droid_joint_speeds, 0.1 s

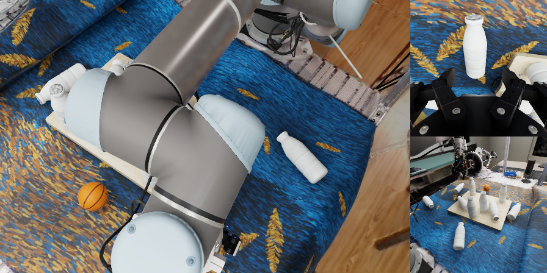R joints 11 -46 40 -63 -91 -1, 614 223 105, -37 -9 -92, 23 -97 1, 76. Camera 783 312 765, -42 -27 -87, -62 79 6

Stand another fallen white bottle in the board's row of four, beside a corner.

[0.00, -0.01, 0.10, -0.10, 0.02, 0.00, 0.13]
